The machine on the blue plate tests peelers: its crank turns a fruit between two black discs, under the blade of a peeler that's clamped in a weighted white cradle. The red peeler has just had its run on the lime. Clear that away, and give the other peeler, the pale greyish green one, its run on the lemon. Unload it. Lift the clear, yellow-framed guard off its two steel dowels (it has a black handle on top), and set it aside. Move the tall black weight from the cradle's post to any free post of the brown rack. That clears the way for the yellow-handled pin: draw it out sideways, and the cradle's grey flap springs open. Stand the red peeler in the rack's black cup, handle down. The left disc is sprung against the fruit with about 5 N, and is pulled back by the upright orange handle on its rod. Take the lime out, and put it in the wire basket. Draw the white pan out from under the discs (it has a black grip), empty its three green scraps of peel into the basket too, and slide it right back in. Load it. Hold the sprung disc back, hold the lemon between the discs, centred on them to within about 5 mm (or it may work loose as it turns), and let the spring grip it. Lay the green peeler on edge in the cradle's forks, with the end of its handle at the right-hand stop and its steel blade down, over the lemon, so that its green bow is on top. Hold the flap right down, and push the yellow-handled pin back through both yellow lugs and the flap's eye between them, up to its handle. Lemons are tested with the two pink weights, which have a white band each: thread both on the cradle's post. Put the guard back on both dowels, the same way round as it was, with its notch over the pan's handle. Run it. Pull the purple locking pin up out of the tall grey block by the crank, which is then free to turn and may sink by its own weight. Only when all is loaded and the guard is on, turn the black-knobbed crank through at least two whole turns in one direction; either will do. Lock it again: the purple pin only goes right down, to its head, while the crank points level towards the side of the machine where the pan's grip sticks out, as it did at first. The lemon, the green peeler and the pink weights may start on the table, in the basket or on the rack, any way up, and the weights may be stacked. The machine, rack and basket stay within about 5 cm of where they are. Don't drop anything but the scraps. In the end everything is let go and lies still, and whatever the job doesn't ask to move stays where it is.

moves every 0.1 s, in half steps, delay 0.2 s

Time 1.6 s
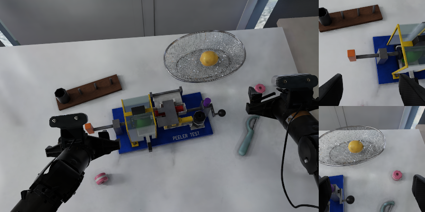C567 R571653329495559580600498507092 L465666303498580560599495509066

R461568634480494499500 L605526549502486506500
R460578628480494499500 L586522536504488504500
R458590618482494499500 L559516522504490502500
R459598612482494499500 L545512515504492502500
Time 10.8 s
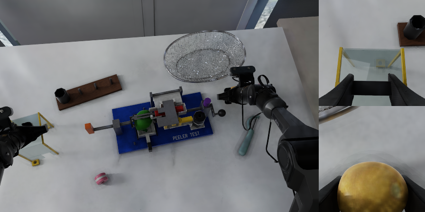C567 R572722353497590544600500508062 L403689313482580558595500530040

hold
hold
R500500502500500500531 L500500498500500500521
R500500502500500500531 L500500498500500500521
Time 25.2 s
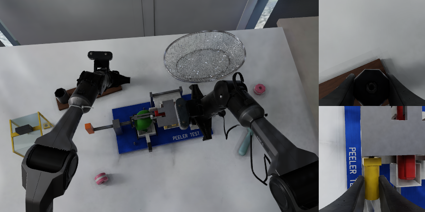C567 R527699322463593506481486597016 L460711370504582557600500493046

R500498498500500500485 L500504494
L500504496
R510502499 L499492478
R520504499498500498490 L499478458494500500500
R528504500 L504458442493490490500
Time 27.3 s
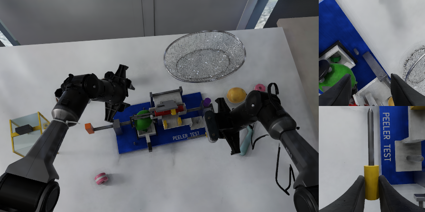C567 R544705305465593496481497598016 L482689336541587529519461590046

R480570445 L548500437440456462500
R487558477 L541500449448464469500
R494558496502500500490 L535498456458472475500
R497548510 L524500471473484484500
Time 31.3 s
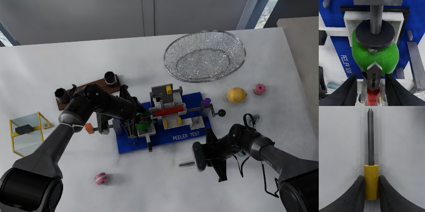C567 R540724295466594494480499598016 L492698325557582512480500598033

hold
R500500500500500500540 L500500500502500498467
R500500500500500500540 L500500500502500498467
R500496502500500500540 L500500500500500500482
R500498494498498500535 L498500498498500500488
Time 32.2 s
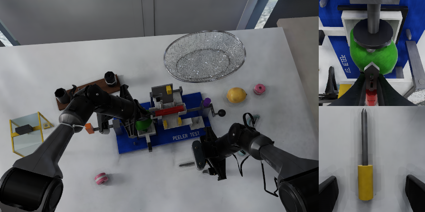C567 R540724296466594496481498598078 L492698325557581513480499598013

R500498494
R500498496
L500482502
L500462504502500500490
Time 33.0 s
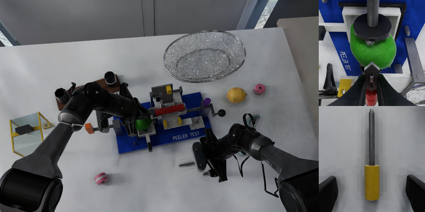C567 R540723293466594492478501598078 L492694326557581512480499598013

R464398530527494482500 L444412468520510527490
R420400531542488469500 L414416466533516540490
R381402536554494467500 L394422491545520553490
R369402542562502474500 L387430513548520559490
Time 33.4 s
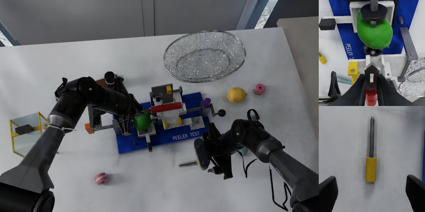C567 R537709296476597499472494596078 L486680322548586518485488598013

R362408557563512490500 L384446531544522567490
R359414567562518500500 L383454541542522571490
R365436577553522509500 L383460549535520574490
R372454584545522515500 L382464553531520576490
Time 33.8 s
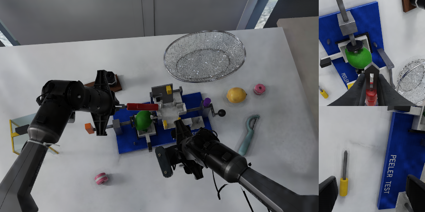C567 R516696301490595529468469590078 L468672324521592533506465593013

R395470575533518516500 L382466560525520578490
R414478567525514516500 L386472565521518580490
R433480552519508515500 L385478569515516581490
R445480543515506513500 L383478569511516581490
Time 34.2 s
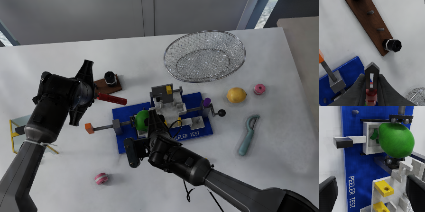C567 R500694311492587548478452585078 L449668333488588545532460586013

R464484528509504511500 L385476571507514583490
R477488517505502508500 L387474573503514582490
R483488509503500508500 L393486569499512580490
R485486509505500508500 L398500562493512576490
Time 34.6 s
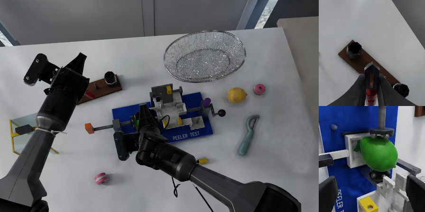C567 R496695315492585551481448583078 L432668343457575550554477581013

R483484509505500508500 L429518542495508554490
R483484509503500508500 L458528529498506532490
R485486509503500508500 L483526519503504514490
R485484509503500508500 L495520514506502504490
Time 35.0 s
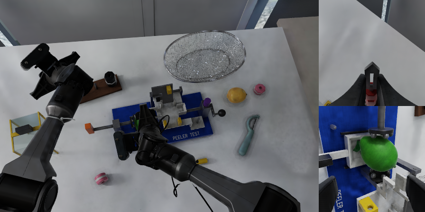C567 R496694315492585552481448583078 L419672350437561549562500579013

R484486507503500508500 L499508510506500502490
R486488505504500506500 L499498508506500502490
R492492503 L498492506
R498496502 L498492504
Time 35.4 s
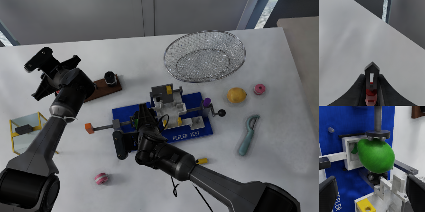C567 R495693315490584553482446583078 L419676351437560550562500579013

L498492504
L498492504
L498492504
L498494502
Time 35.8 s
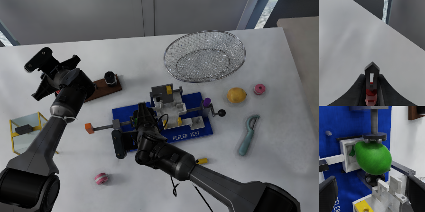C567 R494693316490584553483446582078 L419676352436559550562500579013

L500496502
hold
hold
L498510496
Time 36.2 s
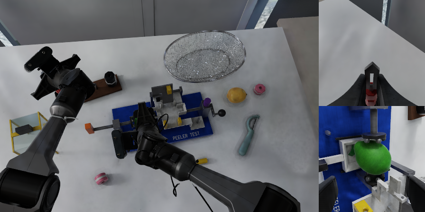C567 R494693316490584553483446582078 L419675352436558551562500578013

L499522492498502502490
L499528492
L498524496
L500524500
L500530500
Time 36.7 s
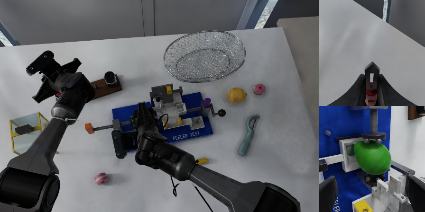C567 R494693316490584553483446582078 L418679351436558551563501578013

L500538500
L500546500
L502542502
L502536504502498498490
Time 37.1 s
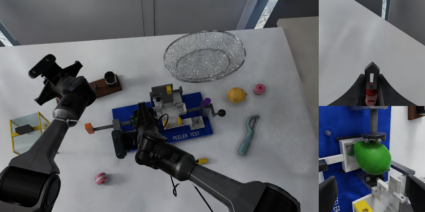C567 R494693316490584553483446582078 L418684351437558552563500577013

L500524504
L500514502
L500508500
L500504500
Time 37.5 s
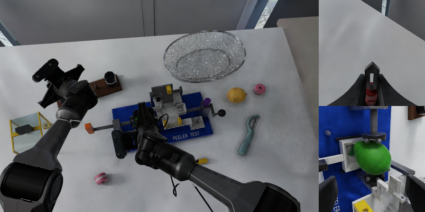C567 R494693316490584553483446582078 L419688352437558552563499578013

L500504500
hold
hold
hold
hold
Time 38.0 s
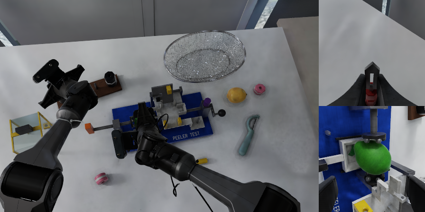C567 R494693316490584553483446582078 L418688352437558552563499578013

hold
L500500500500500500540
L500500500500500500540
L500500500500500500540
L500500500500500500524
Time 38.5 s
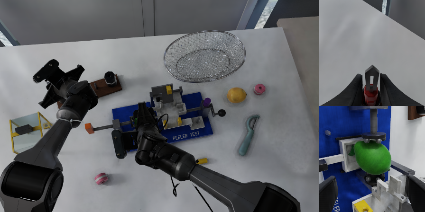C567 R494693316490584553483446582078 L418688352437557552563499578041

L500500500500500500509
hold
hold
hold
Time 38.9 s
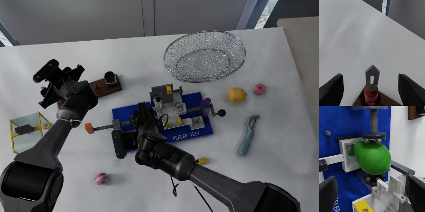C567 R494693316490584553483446582078 L418688352437557552563499578064

hold
R493512518502500502500 L517492483498500500500
R488524535 L532484468496500500500
R485544547 L549468453
R486560555502500502500 L558456444496500500500
R491560552 L557472426478518493500
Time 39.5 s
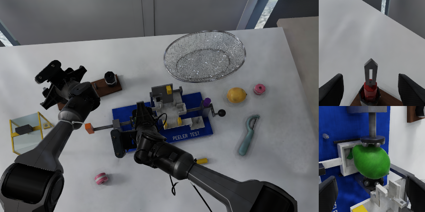C567 R492696319488584554483445582078 L423686349437558552564500577064

R491554546 L552496411461534485500
R494542538 L549518399449550481500
R496536532 L549530399447558477500
R501524520500502500500 L553534395456566475500
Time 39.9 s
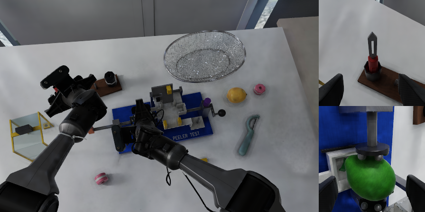C567 R491706325488584554482445582078 L432683336448569550574507567064

R505516512 L557534393462572471500
R505508508 L559534394472572472500
R503504508 L561532396480572473500
R503504508 L544542441491550481500
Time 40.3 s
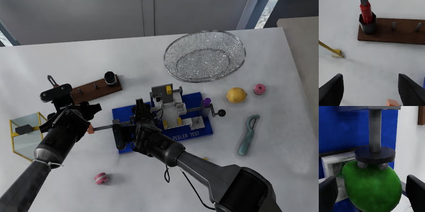C567 R491709326488584554482445582078 L439688318477586545594508533064

R506506506 L525550484499530488500
R506506506 L511552521504512494500
R506504506 L504550536504504496500
R506504506 L504546534
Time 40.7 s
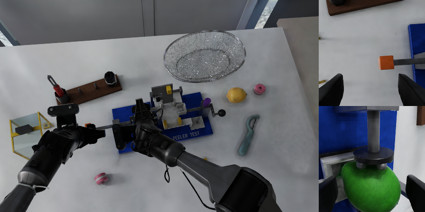C567 R491708326488583554483445582078 L444695311494589545599501511064

R502504504 L500540530
L499522520
L499508514
L501500510
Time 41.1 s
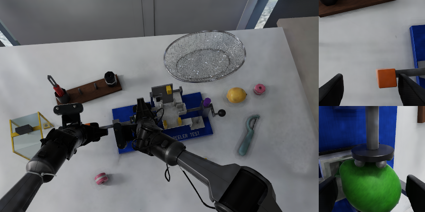C567 R492709327489584554483445582078 L444702315495589544600501510064

R498496502 L501498508
L501498508
L501498508
L502498506
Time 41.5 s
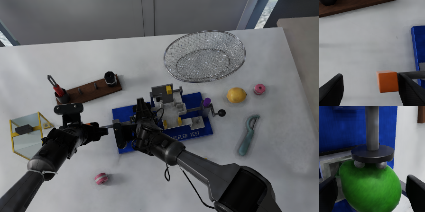C567 R492709327489584554483445582078 L444702316495589545600501510064

L500498504
hold
hold
hold
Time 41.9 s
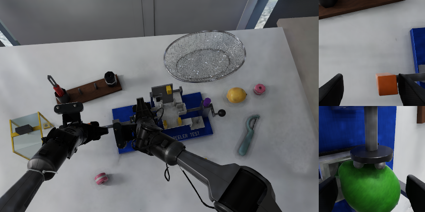C567 R492709327489583554483445582078 L444702316495589546599500510064

hold
R500500498500500498495
R500500498500500498495
R500500498498500498490
R502502498498500498490
R502502498498500498490
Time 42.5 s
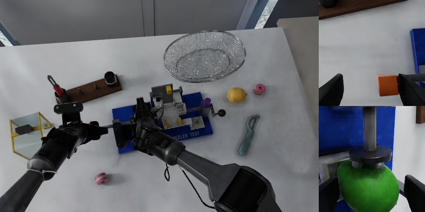C567 R491709327489583554483445582070 L444702316495589546599500510064

R502500498500502500490
R500500500500502500490
R500500500500502500495
R500500500500502500495
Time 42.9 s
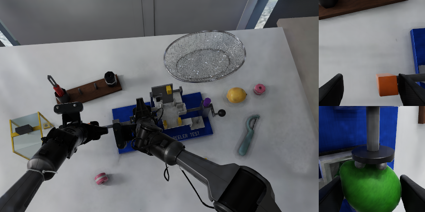C567 R492709327489584553482446582063 L444702316495589546599500510064

R500498500500502502495 L488504493
R500498500500500502505 L477508486498500500500
L469508484
L467506482
